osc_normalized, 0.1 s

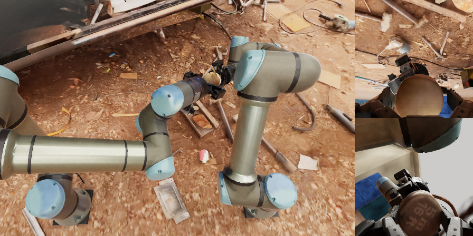R 375 -190 371, -66 56 50, 65 11 75, 64. L 373 -188 373, 66 -55 -51, 64 77 0, 87. Camera -126 -39 936, 52 -2 -86, -3 -100 0

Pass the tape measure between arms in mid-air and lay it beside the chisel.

[0.000, 0.000, 0.000, 0.000, 0.000, 0.000, 0.46, 0.000, 0.000, 0.000, 0.000, 0.000, 0.000, -0.09]
